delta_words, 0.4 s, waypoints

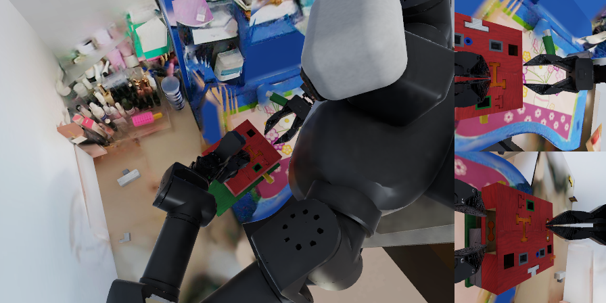R 150 915 385, -67 50 -54, -63 0 78, 42. L 60 860 301, 55 70 46, 64 0 -77, 0. Camera 1000, 0 94 34, 100 0 0

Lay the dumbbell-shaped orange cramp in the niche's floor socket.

R up 3 away 1 tipaway 0 close 42 L right 0
